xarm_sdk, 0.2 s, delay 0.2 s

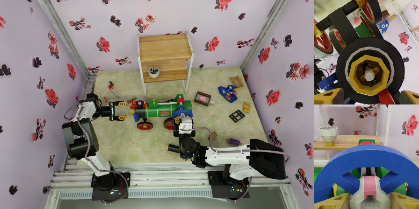R 247 -71 221, 100 -1 -2, 0 -100 7, 34. L 331 226 164, 23 -91 -33, 83 1 56, 52. Camera -129 44 961, 53 1 -85, -1 -100 -2
right.set_servo_cartesian([246.6, -70.9, 220.8, 105.0, -86.1, 74.8])
right.set_gripper_position(308)
left.set_servo_cartesian([330.7, 225.7, 163.8, 120.8, 49.4, 38.5])
left.set_gripper_position(479)

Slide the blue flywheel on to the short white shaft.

right.set_servo_cartesian([246.0, -69.4, 229.6, 104.0, -88.2, 76.7])
right.set_gripper_position(0)
left.set_servo_cartesian([330.7, 225.7, 163.8, 120.7, 49.5, 38.5])
left.set_gripper_position(471)
